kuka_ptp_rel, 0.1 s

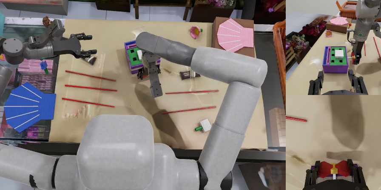R joints 112 19 -119 -89 -1 -41 59, 410 -56 50, 2 1 -100, -28 96 0, 59. L joints -73 77 66 -102 -73 23 -50, 452 160 235, 32 -88 -35, -94 -35 2, 56. Camera 2 -45 1040, 31 1 -95, 2 -100 -1

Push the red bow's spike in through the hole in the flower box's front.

R: PTP_REL {A1 0.01, A2 -0.08, A3 -0.01, A4 0.16, A5 0.02, A6 -0.07, A7 0.04}
R: GRIP(46.8)
L: GRIP(56.2)
